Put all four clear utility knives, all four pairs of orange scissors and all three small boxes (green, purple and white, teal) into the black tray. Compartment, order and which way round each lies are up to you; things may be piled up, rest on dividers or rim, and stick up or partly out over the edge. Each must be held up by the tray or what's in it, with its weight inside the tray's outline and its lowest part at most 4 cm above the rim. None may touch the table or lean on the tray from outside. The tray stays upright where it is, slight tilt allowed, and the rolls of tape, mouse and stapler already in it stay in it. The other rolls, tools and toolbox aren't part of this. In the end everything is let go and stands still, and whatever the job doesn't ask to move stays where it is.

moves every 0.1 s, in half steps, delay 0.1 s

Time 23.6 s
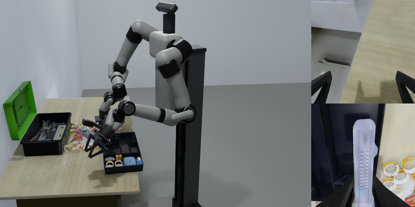C520 R438688645502600501402502479025e448621719 L428673571436567462464518592089e533647620

R510540480
R502530490
R495524491
R490522492
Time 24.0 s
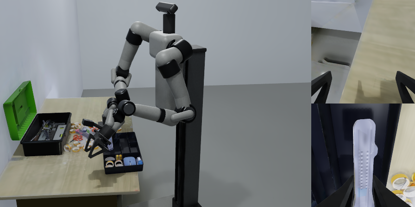C520 R441695643502600501402503481025e452626716 L428673571436567462464518592089e533647620

R492522493
R494518493
R491508490
R490508492
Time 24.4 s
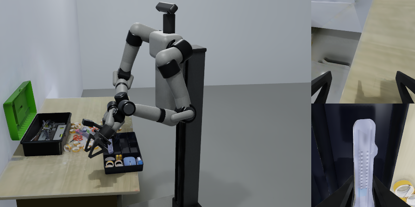C520 R442700643503600502402503482025e454628716 L428673571436567462464518592089e533647620

R491508490496500505490
R492512493
R494508493
R492504494498498504514
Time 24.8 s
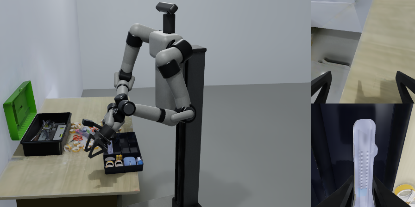C520 R442702643503600501402503482025e456630716 L428673571436567462464518592089e533647620

R489502491498498506508
R488502493498500506507
R492500493
R490496492
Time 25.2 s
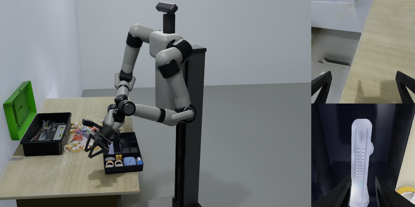C520 R442703643502600501402502482032e457631716 L428673571436567462464518592089e533647620

R490496492
R490496492
R490496492
R493498495
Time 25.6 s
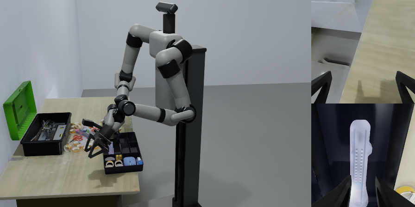C520 R441703643501600500402501482032e457631716 L428673571436567462464518592089e533647620

R496498498
hold
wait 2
R500476500500492500500
R500452500502484501500
